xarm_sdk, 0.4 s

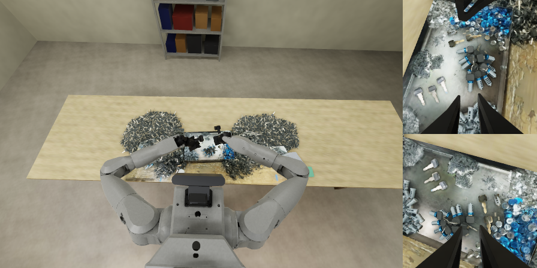R 573 -109 138, 31 25 -92, 36 -92 -13, 22. L 525 26 139, 18 -59 -79, -96 -27 -1, 23. Camera 43 -13 1327, 44 2 -90, 4 -100 0
right.set_servo_cartesian([573.3, -109.0, 138.0, -171.9, -22.1, 18.3])
right.set_gripper_position(212)
left.set_servo_cartesian([525.3, 26.2, 139.2, -179.2, -38.2, -74.6])
left.set_gripper_position(213)

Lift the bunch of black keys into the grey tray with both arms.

right.set_servo_cartesian([572.0, -107.8, 137.0, -172.3, -21.4, 18.9])
right.set_gripper_position(215)
left.set_servo_cartesian([524.0, 26.2, 137.4, -180.0, -38.0, -74.5])
left.set_gripper_position(217)
